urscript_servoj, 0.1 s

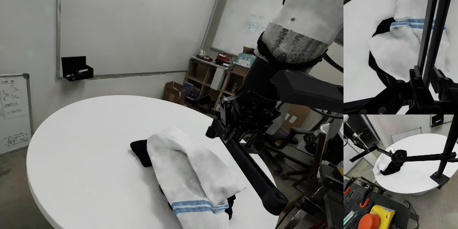R joints -1 5 11 -152 -27 161 76, 433 80 241, 11 -10 -99, 66 75 -1, 19. Camera 383 453 408, 44 -80 -41, -78 -56 27
servoj([-0.0201, 0.0920, 0.1897, -2.6546, -0.4702, 2.8072, 1.3317])
rq_move(200)

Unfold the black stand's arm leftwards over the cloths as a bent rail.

servoj([-0.0211, 0.0663, 0.1996, -2.6591, -0.4372, 2.7882, 1.3058])
rq_move(82)
